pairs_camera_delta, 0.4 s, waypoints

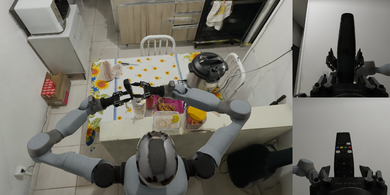R -86 -44 1000, -95 -4 -29, -12 -86 50, 69. L -90 -14 1049, 94 -26 -23, 12 86 -50, 40. Camera 1229, -2 -51 -86

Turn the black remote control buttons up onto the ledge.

R: position x=-1 y=+2 z=+1 rotation rx=+0.0 ry=+0.0 rz=-0.2 grip=-3 | L: position x=+0 y=+0 z=+0 grip=-13
